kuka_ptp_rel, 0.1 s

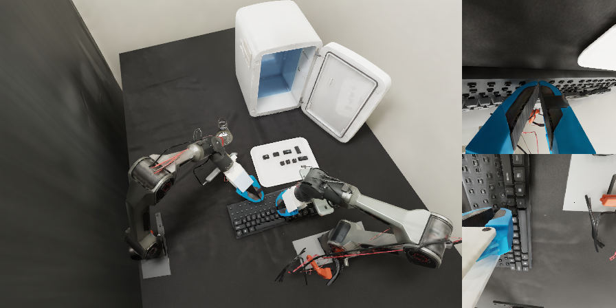R joints 34 65 -42 0 66 -97, 128 -151 52, 4 6 -100, -96 -26 -5, 13. L joints 35 114 -70 -51 61 93, 173 -76 31, -40 -56 -73, 64 -74 22, 0. Camera -135 26 955, 48 0 -88, -2 -100 -2

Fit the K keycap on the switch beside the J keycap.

R: PTP_REL {A1 0.25, A2 0.60, A3 0.02, A4 0.08, A5 -0.43, A6 0.24}
R: GRIP(8.6)
L: PTP_REL {A1 -0.01, A2 -0.09, A3 0.10, A4 -0.04, A5 -0.08, A6 0.09}
